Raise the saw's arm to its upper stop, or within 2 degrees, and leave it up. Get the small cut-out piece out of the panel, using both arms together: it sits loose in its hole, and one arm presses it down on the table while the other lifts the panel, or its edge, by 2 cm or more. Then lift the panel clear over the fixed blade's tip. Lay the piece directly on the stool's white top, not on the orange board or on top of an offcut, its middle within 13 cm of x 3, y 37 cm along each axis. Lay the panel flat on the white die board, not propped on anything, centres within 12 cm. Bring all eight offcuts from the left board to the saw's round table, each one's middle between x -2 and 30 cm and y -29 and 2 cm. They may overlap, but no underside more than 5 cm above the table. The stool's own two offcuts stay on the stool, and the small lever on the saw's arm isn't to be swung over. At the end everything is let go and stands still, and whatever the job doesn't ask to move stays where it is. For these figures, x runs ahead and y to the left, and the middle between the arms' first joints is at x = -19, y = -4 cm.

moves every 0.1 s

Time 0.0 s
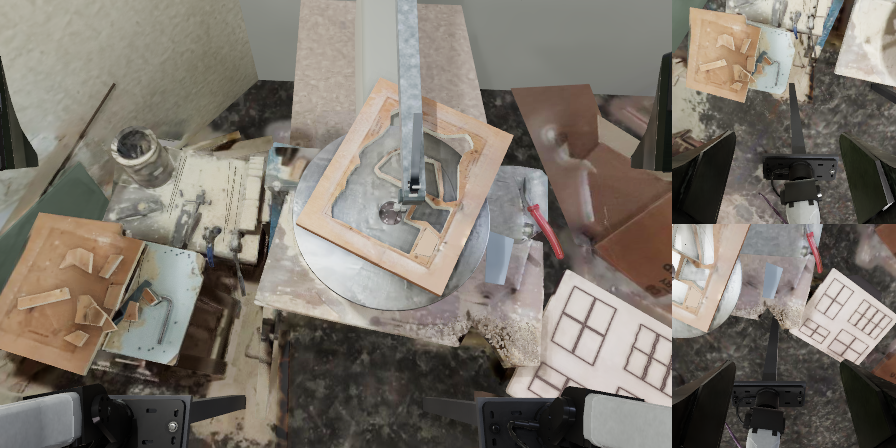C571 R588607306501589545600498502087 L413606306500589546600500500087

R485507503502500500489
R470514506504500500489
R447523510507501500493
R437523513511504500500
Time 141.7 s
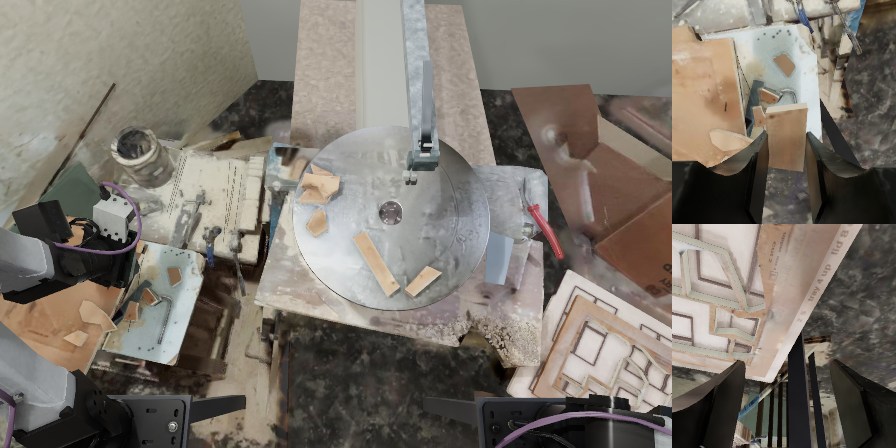C571 R649749225503600500476500403071 L407713306517587545594500465029

L558439497495498501490
L559441492494497501490
L559443489493497501490
L557442490493497502490
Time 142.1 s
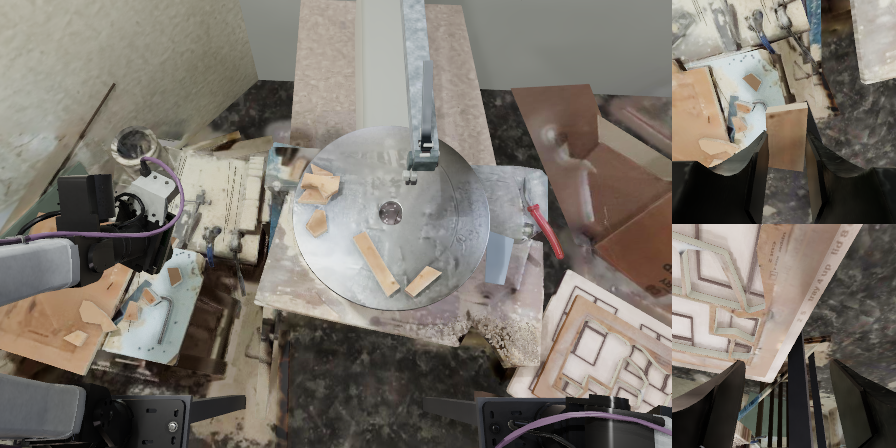C571 R649749225503600500476500403071 L429694307522587543590499456029

L554439495494497503490
L553437497495497503490
L553438496496496504490
L555442495496497504490
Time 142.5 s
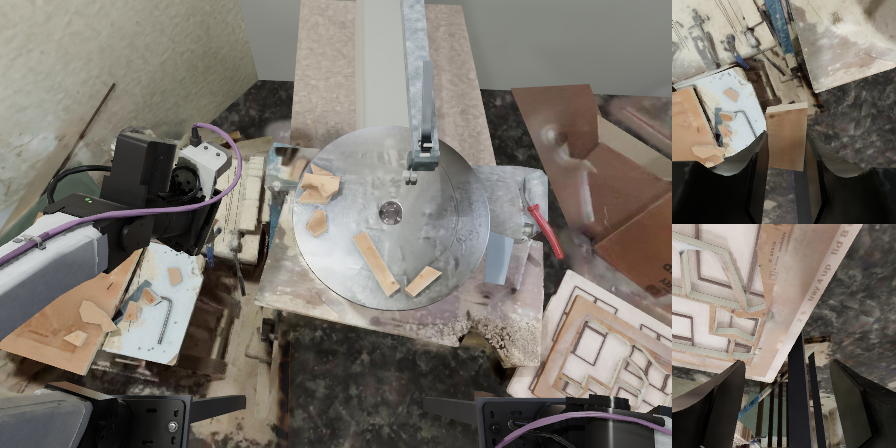C571 R649749225503600500476500403071 L451676309526588539586497449029

L557444495497498504490
L561452497498497504490
L564463499498495505490
L565487499497493506490
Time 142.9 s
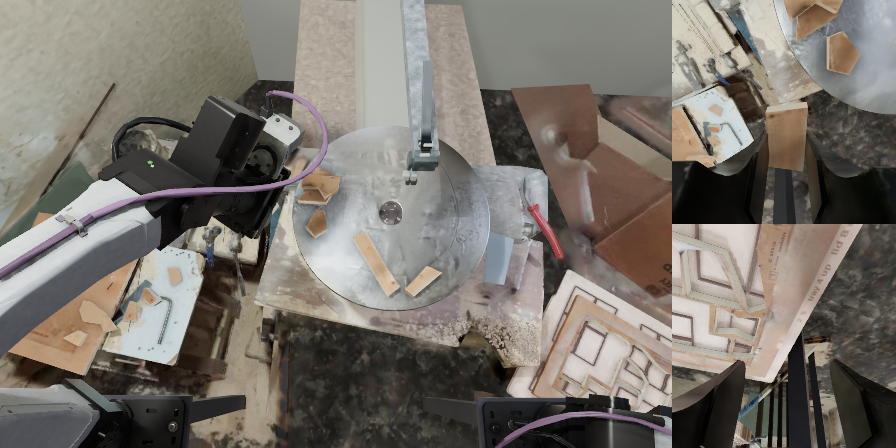C571 R649749225503600500476500403071 L476661311529589536582496443029

L565501501498491505490
L544522501500490504490
L525535503502490503490
L507533505504490502490
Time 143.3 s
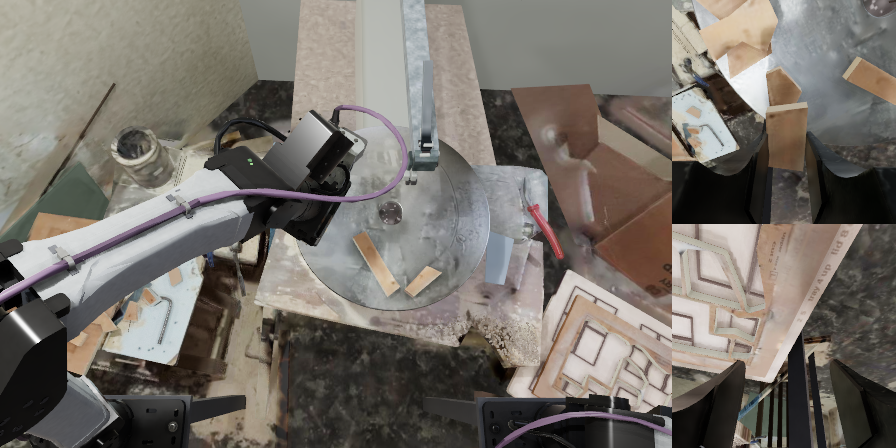C571 R649749225503600500476500403071 L491671309525592531583496444029

L502527508506492501490
L502517508507494500490
L503509508508495499490
L503505508507495500490
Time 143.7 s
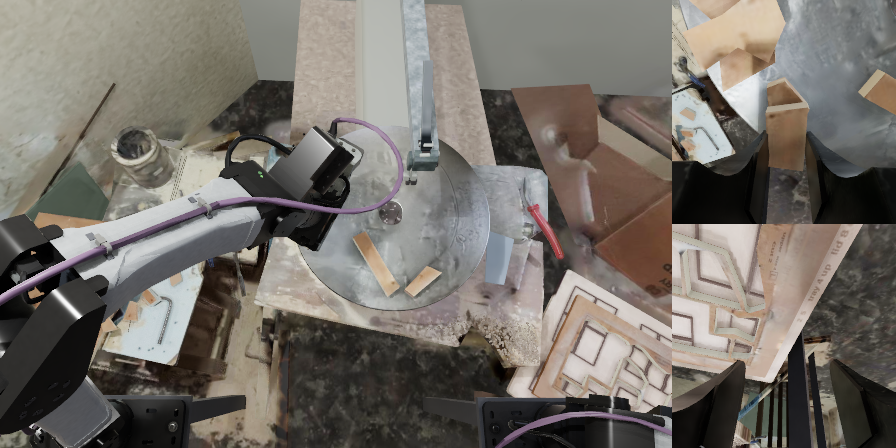C571 R649749225503600500476500403071 L491678310524592532584497447029

L502504506506496500490
L500506504505496501490
L499508502504496501490
L498507501504496502490
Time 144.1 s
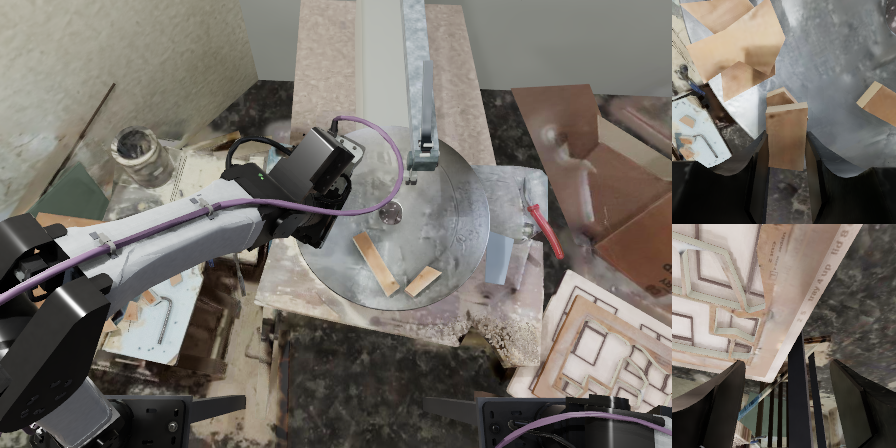C571 R649749225503600500476500403071 L492678311526590535585497447029

L497507499503496503490
L496507498502496503490
L495507498502496503490
L495507497502496503490
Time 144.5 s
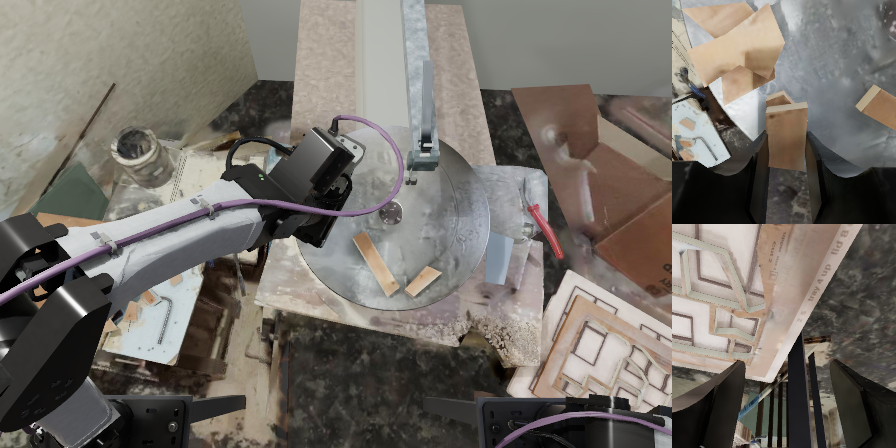C571 R649749225503600500476500403071 L493678312526590536585497447029

L495507497502496503490
L495507497501496504490
L495507497501496504490
L494507496501496504490
L494507496501496504490
L495507496501496504490
L495507496501496504490
L494507496501496504490
L494507496501496504490
L495506496501496504490
L494507496501496504490
L494507497501496504490
L495506496501496504490
L494507496501496504490
L494506496501496504490
L494507496501496504490
L495507496501496504490
L494506497501496504490
L495506496501496504490
L494506497501496504490
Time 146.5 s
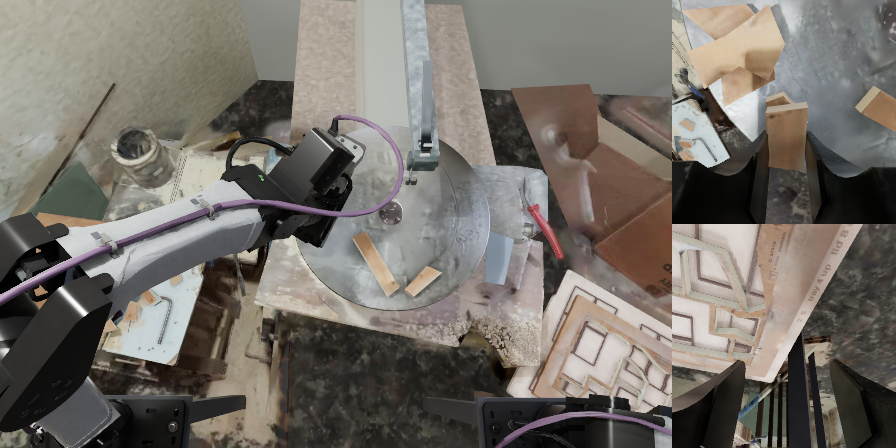C571 R649749225503600500476500403071 L493678312526590536585496447029

L497506497501496504518
L499506498501496504518
L499488498501496504515
L498466500502496503500
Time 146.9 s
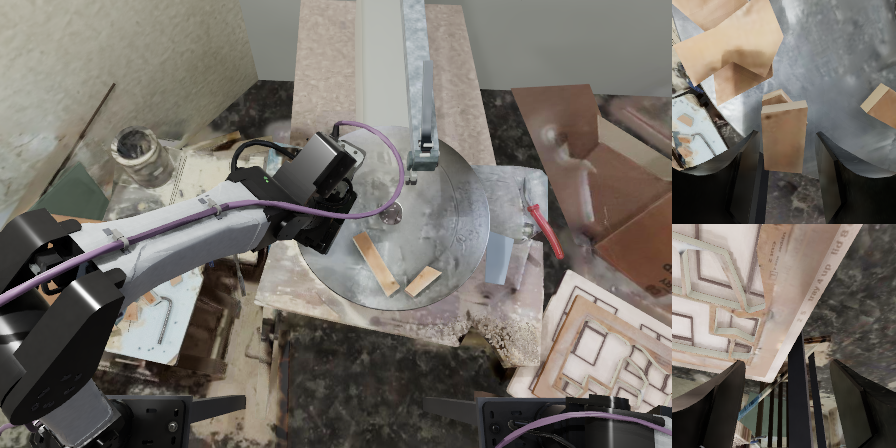C571 R649749225503600500476500403071 L492680310524591533585497447046

L487438501504496502500
L475420500505497500500
L445434494505497500500
L422457491505497500500
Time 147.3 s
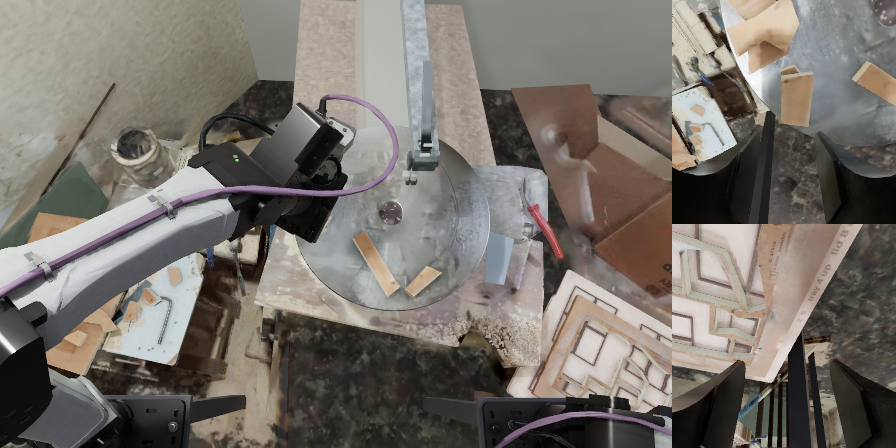C571 R649749225503600500476500403071 L485664311525590536586497449046

L407493485503492502532
L407519479500489504532
L418531481501484502520
L427532489505480500500
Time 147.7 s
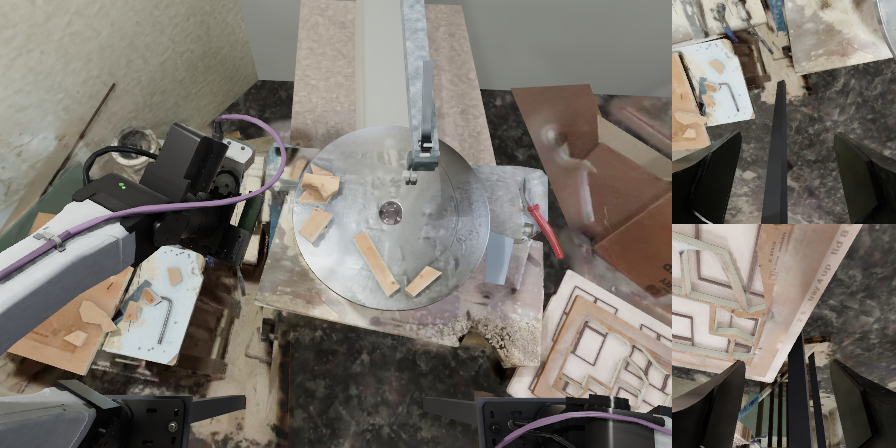C571 R649749225503600500476500403071 L453672303514593533593499464078

L433533496509478499500
L435535500511478499500
L436537503512478499500
L435538505512478500500
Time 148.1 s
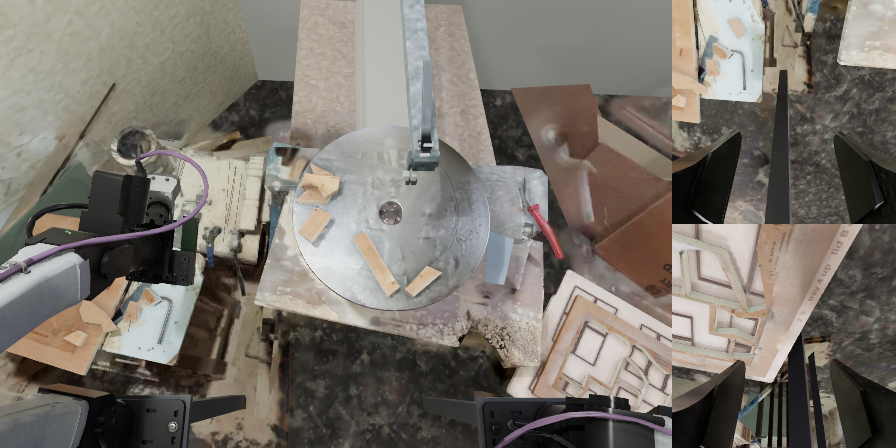C571 R649749225503600500476500403071 L430688296504594535600499492078

L435540507512479501500
L433544507511480502500
L432545506511480502500
L430543509512481504500
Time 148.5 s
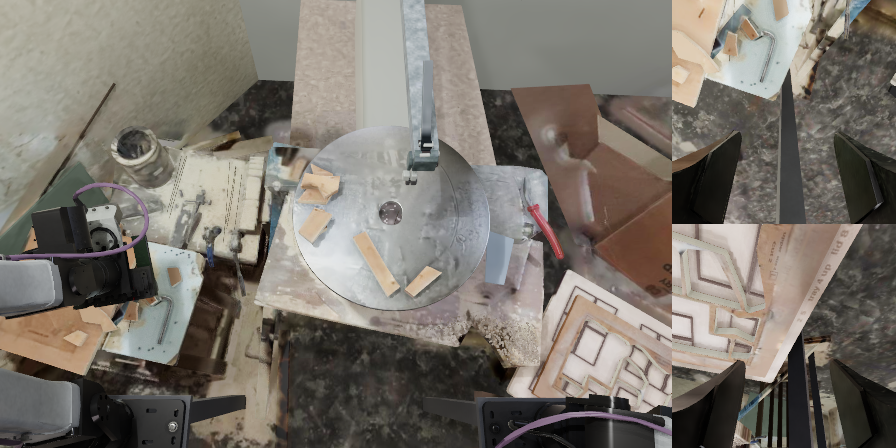C571 R649749225503600500476500403071 L409707291495594533598498520078

L427541512513481505500
L424541512513482507500
L421540514512481508500
L417540518512482510500
